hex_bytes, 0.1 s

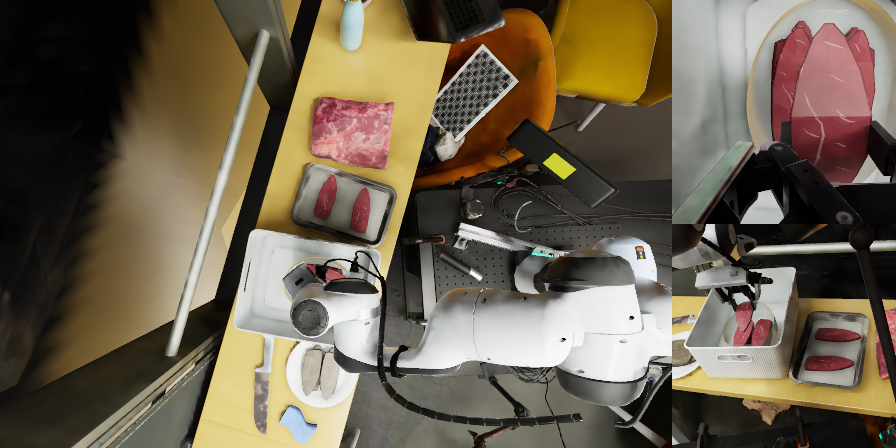R -49 1004 -145, 1 100 1, -13 1 -99, 56. Camera 1175, 0 100 3, 100 0 0

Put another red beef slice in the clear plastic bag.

7FA7D98BB8027F78089C3
